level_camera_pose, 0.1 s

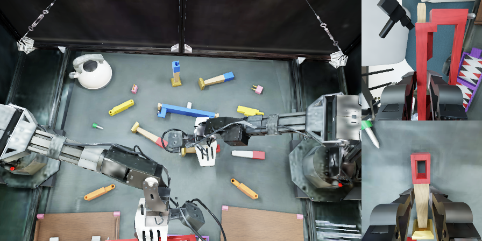R 87 910 232, -5 100 1, 5 1 -100, 19. L -70 694 -74, -8 69 -72, -16 70 69, 14. Camera 924, 1 94 35, 100 -1 0
R522728308495600501505501400019 L482673232492569428484570569014

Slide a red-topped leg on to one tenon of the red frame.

R522726308495600501506501400000 L482674232491570429490570571000
